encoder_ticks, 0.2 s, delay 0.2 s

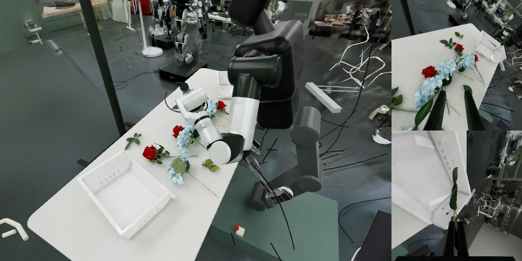R joints -1 -62 0 -111 -14 99 -68, 220 -579 235, -3 -72 -69, -3 -69 72, 2. L joints -8 37 -3 -137 62 70 90, 282 102 291, 35 -68 -64, -63 -68 37, 31. Camera -157 845 880, 38 -65 -66, -87 -50 -1
2037,1341,2047,785,1888,3174,1272,2,1962,2464,2014,485,2749,2839,3074,31

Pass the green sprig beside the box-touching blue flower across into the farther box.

2008,1388,2091,884,1935,3106,1289,0,1962,2464,2014,485,2749,2839,3074,32
